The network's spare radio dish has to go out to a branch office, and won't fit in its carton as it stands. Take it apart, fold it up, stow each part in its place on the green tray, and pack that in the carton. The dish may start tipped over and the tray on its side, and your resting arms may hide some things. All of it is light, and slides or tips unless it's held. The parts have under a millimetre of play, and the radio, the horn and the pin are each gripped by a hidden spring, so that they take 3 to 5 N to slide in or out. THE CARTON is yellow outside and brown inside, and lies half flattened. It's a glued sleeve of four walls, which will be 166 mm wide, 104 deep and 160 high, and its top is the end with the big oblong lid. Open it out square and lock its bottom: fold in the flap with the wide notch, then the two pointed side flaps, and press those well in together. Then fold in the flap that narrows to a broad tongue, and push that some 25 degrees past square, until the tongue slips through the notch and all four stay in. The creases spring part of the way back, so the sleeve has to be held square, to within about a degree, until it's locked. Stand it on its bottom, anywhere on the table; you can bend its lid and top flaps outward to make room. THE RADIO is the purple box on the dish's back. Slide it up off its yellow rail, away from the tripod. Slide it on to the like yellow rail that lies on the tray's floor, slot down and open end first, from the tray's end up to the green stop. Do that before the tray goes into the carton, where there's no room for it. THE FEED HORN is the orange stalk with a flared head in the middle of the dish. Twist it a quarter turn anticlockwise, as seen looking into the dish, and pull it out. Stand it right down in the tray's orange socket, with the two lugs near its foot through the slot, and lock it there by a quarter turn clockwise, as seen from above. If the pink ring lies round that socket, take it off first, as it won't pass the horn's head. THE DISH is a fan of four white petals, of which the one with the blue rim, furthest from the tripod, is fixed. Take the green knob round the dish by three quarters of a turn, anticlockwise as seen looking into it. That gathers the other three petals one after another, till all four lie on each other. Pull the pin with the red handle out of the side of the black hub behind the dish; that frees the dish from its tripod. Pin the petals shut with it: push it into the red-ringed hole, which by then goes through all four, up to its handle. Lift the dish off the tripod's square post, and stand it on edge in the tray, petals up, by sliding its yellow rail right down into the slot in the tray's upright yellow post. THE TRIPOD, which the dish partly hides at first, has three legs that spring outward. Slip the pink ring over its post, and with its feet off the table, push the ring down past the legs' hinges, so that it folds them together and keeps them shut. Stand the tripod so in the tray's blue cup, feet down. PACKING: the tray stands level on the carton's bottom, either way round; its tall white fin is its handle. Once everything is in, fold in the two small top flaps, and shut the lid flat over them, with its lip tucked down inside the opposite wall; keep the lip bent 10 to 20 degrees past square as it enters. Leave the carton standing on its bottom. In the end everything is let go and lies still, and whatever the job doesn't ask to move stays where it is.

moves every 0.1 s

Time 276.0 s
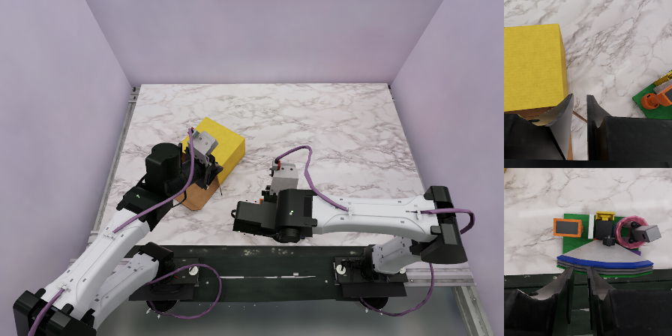C561 R515669311502576565600504493017 L477661343562537569575497434015

R511499508511507495500 L504486504505500498500
R512496510510504495500 L502492503
R511496509508503494500 L500495502
R510497508508501494500 L499497502
R511497508507501494500 L498499502
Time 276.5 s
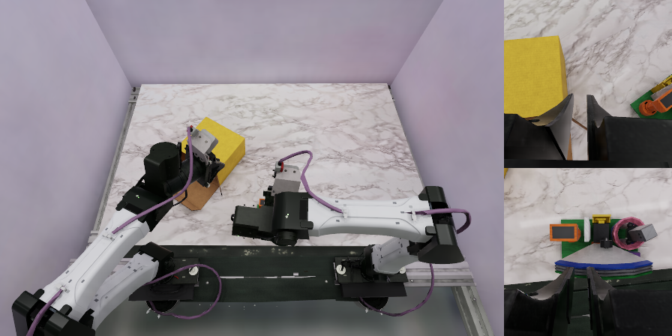C561 R516669312505573568599504488017 L478658344564533570574498433015

R509498507506500494500 L498501501
R507499505505500495500 L498503501
R504500503503500496500 L498503500
R502501502 L498503500
L498503500
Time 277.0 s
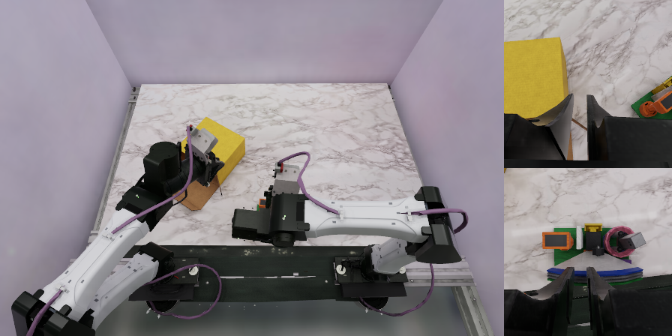C561 R518669313509569572599499488017 L478658344563533570574498433015

L499503500
L499503500
L499502499
L499502499
L499502499
L499503499
L499503500
L499502500
hold
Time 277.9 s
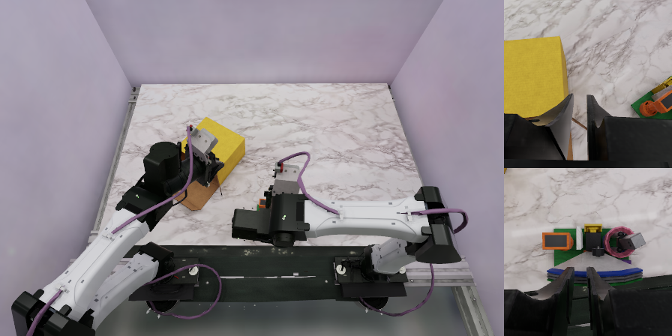C561 R518669313509569572599499488017 L478658344563533570575498433015

hold
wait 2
R502495491498500499500 L488504504499483501535
R505491484496500497500 L476507509499467501535
R503488481488496497500 L476512505499459500526
R498487479481492498500 L478516500500458499500
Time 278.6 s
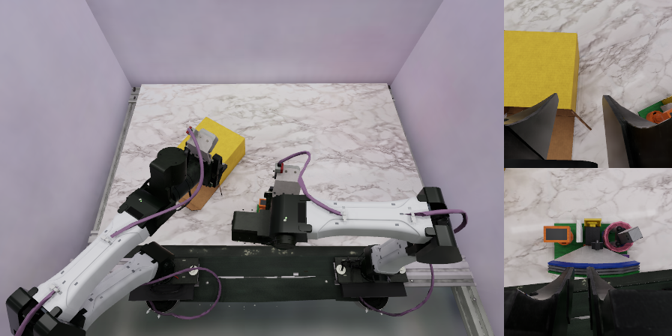C561 R518666310508572569600499490017 L476659344547534581586500450049

R495488491473482503500 L484527500499465498500
R493485501467473508500 L489532502500472498500
R496478520474464518483 L491538505500480498500
R494473530482456527483 L495542504500487498500
R497475534497452530490 L496545502500492498500
